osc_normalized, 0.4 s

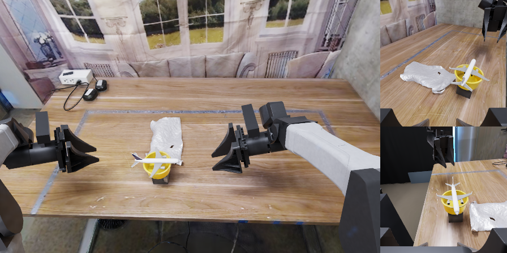R 400 -41 146, -2 96 -27, 100 0 -8, 44. L 427 321 135, 45 -85 -28, -88 -47 1, 40. Camera 40 18 669, 69 2 -72, 2 -100 -1

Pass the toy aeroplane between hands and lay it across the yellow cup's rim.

[-0.029, -0.054, 0.031, 0.002, 0.001, 0.006, -0.21, 0.000, 0.000, 0.000, 0.000, 0.000, 0.000, -0.08]
